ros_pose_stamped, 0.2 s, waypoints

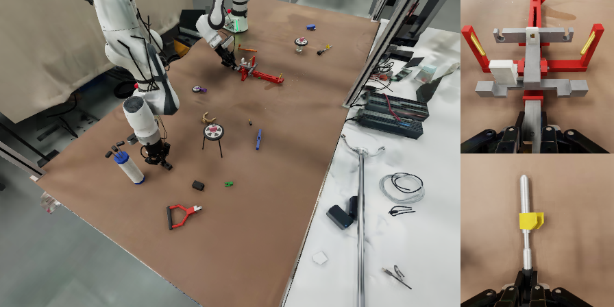R 308 -831 18, 4 -4 -100, 10 99 -3, 13. L 241 -2 18, 71 2 -70, 3 -100 0, 21. Camera 855 -1124 852, -29 49 -82, 87 49 -2
right_pose: {position: {x: 0.3078, y: -0.8315, z: 0.0179}, orientation: {x: 0.051, y: 0.998, z: -0.017, w: 0.021}}
right_gripper: {position: 0.0127}
left_pose: {position: {x: 0.2406, y: -0.0023, z: 0.0182}, orientation: {x: -0.923, y: -0.014, z: -0.384, w: 0.004}}
left_gripper: {position: 0.0212}

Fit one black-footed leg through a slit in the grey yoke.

right_pose: {position: {x: 0.3083, y: -0.8305, z: 0.0366}, orientation: {x: 0.048, y: 0.998, z: -0.018, w: 0.022}}
right_gripper: {position: 0.0002}
left_pose: {position: {x: 0.2406, y: -0.0023, z: 0.0182}, orientation: {x: -0.923, y: -0.014, z: -0.383, w: 0.004}}
left_gripper: {position: 0.0000}
